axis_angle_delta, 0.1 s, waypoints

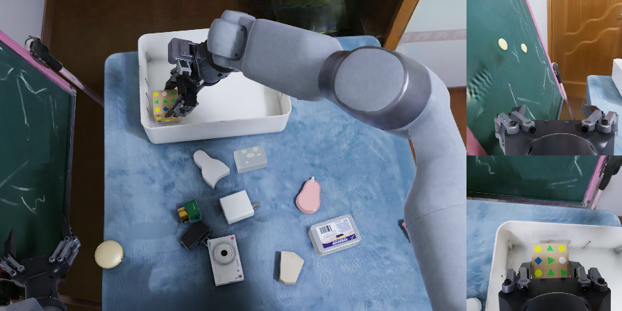R 717 -99 52, 30 43 -85, 93 -33 16, 56. L 535 219 132, 94 -13 -30, -14 -99 0, 90. Camera 127 22 1016, 39 -19 -90, -44 -90 0

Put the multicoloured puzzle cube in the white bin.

right position: 0.1 0.0 0.0; rotation: -0.93 0.09 0.36 0.1; gripper: 7.0
